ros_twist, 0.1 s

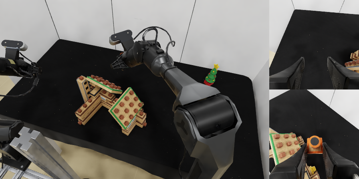R 356 15 260, 46 51 -73, 77 -64 3, 30. L 232 353 226, 65 12 -75, 18 -98 0, 49. Camera -133 -193 736, 60 20 -77, 32 -95 0

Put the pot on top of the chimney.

right_twist: {linear: {x: -0.063, y: 0.136, z: 0.010}, angular: {x: 0.03, y: 0.00, z: 0.39}}
right_gripper: {position: 0.000}
left_twist: {linear: {x: 0.000, y: 0.000, z: 0.000}, angular: {x: 0.00, y: 0.00, z: 0.00}}
left_gripper: {position: 0.049}
